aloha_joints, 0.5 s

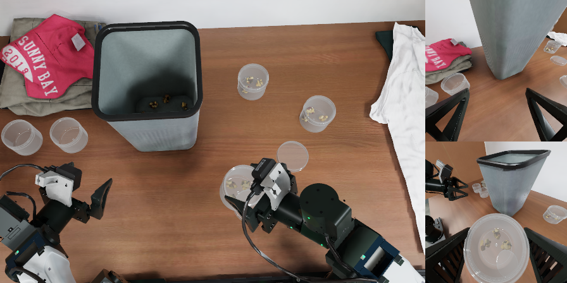R joints 43 41 33 -15 -8 2, 199 -30 235, 57 72 -39, 76 -65 -8, 84. L joints 46 56 28 -25 61 50, 252 299 163, 83 -40 -38, -43 -90 1, 95. Camera 26 37 922, 36 -1 -93, -4 -100 0
[0.795, 0.983, 0.491, -0.440, 1.058, 0.866, 0.99, 0.747, 0.722, 0.575, -0.261, -0.134, 0.030, 0.88]

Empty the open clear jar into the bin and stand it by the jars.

[0.378, 0.580, 0.631, -0.922, 1.074, 0.865, 1.00, 1.039, 0.589, 0.673, -0.366, 0.063, 0.142, 0.45]
